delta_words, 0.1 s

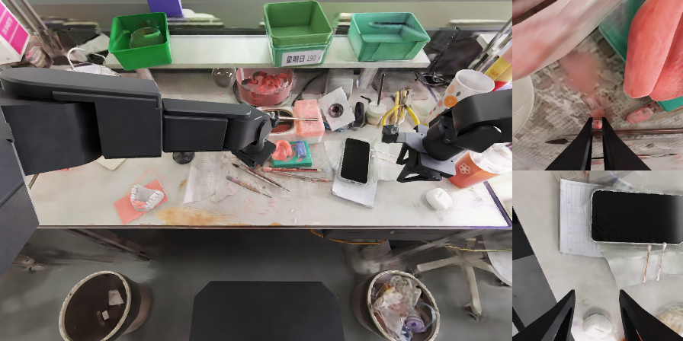R 320 442 258, -15 99 5, 27 0 96, 45. L -16 526 327, 0 100 0, 82 0 -57, 9. Base. Camera 538, -1 86 51, 100 2 0

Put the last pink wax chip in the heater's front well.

R right 0 tipaway 0 open 1 L up 2 tipaway 0 close 5
